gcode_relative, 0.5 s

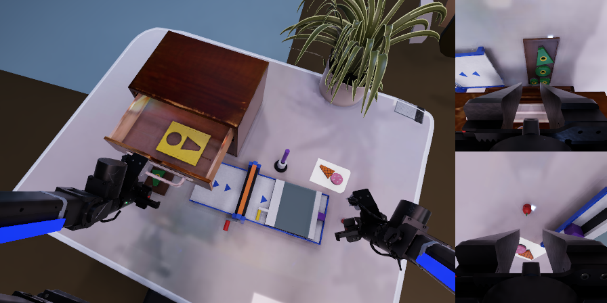R 419 -319 67, 33 19 -92, -50 87 0, 32. L 315 266 131, 49 -4 -87, 9 100 0, 27. Camera 225 -25 803, 36 14 -92, 32 -95 -2

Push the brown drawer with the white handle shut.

T1 G91 G1 X1.6 Y-4.5 Z-14.3 A0.0 B0.1 C-0.2 S32.2
T2 G91 G1 X0.0 Y-0.7 Z1.8 A-0.4 B-0.1 C0.2 S27.9
